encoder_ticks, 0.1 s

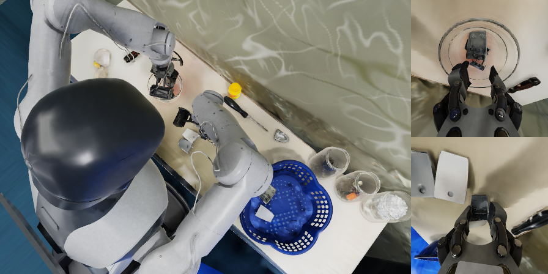R joints 29 -97 -48 -84 0 -32 39, 375 22 15, 0 0 -100, 90 43 0, 38. L joints -48 -63 77 -101 81 -32 25, 385 280 59, -5 -4 -100, -57 82 0, 42. Camera 125 -229 1137, 19 21 -96, 73 -68 0
2379,942,1505,1095,2046,1685,2492,38,1497,1330,2919,901,2973,1687,2334,42

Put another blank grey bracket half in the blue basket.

2401,948,1513,1084,2061,1676,2499,0,1474,1331,2921,892,2970,1676,2344,56
